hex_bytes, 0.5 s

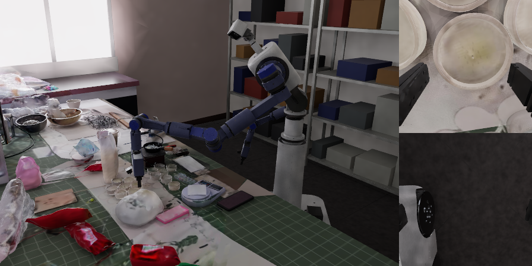R 316 1106 2440, -23 97 6, 18 -2 98, 82. L -287 800 1524, 0 100 0, -24 0 97, 60. Base. Head 26 61. Camera 839, 0 34 94, 100 0 0

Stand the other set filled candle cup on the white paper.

8008008008008008000357FD7FF83A800800800459800800800800800
